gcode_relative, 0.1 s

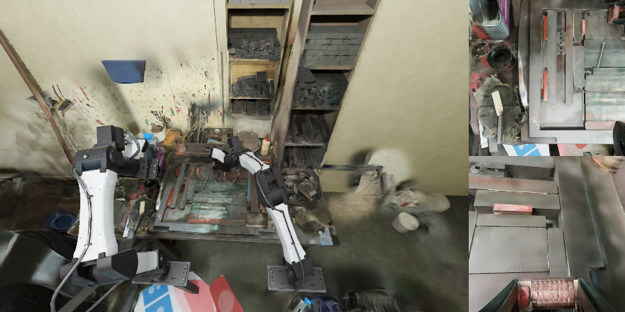R 504 103 46, 14 79 -60, 99 -5 16, 41. L 275 305 316, 49 0 -87, 0 -100 0, 98. Camera -109 -42 885, 63 4 -78, 4 -100 -1

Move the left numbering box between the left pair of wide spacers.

T1 G91 G1 X-3.2 Y1.3 Z-2.2 A2.9 B-0.3 C0.9 S30.6
